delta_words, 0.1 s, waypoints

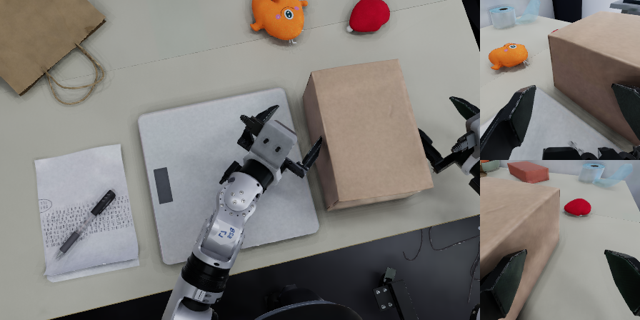R 311 737 257, -50 29 81, 85 1 52, 81. L 88 735 239, 57 28 77, 80 0 -59, 81. Camera 822, 0 97 24, 100 0 0

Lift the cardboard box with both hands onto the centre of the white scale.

R left 10 up 24 near 2 tipaway 1 ccw 2 tipleft 1 open 1 L right 9 up 24 near 4 cw 2 tipright 1 open 1
